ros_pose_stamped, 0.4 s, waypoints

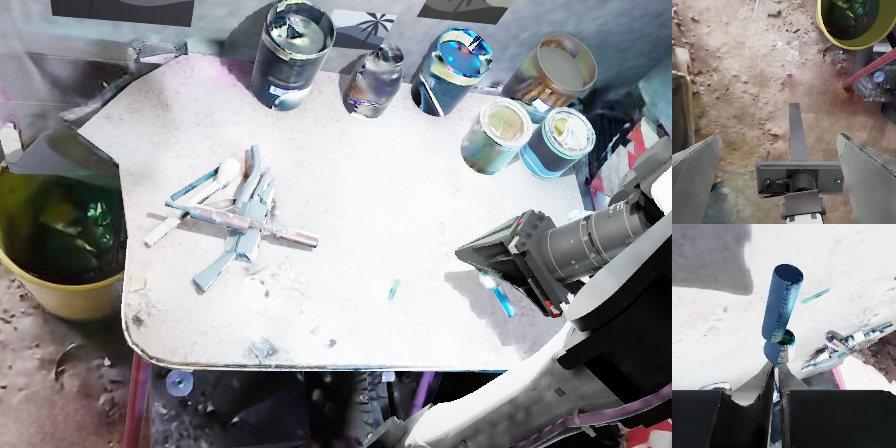R 230 -372 68, 1 42 -91, -62 72 32, 3. L 277 272 315, 46 1 -89, 0 -100 -1, 87. Camera -3 7 711, 37 -31 -88, -12 -95 28
right_pose: {position: {x: 0.2300, y: -0.3722, z: 0.0681}, orientation: {x: -0.318, y: 0.924, z: 0.200, w: 0.074}}
right_gripper: {position: 0.0029}
left_pose: {position: {x: 0.2770, y: 0.2722, z: 0.3154}, orientation: {x: -0.971, y: 0.003, z: -0.238, w: 0.004}}
left_gripper: {position: 0.0870}

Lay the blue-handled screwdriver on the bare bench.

right_pose: {position: {x: 0.2361, y: -0.3990, z: 0.0671}, orientation: {x: -0.144, y: 0.959, z: 0.203, w: 0.135}}
right_gripper: {position: 0.0000}
left_pose: {position: {x: 0.2771, y: 0.2721, z: 0.3156}, orientation: {x: -0.971, y: 0.003, z: -0.239, w: 0.004}}
